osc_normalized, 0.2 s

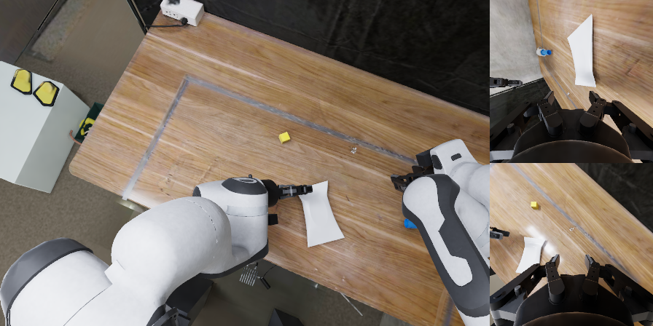R 636 -221 217, 24 24 -94, 70 -71 0, 55. L 514 15 115, 47 -68 -57, -15 57 -81, 75. Camera 311 103 1036, 23 9 -97, 38 -93 0

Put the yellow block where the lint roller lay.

[0.000, 0.000, 0.000, 0.000, 0.000, 0.000, -0.29, 0.002, -0.001, -0.002, -0.004, -0.003, 0.000, -0.77]
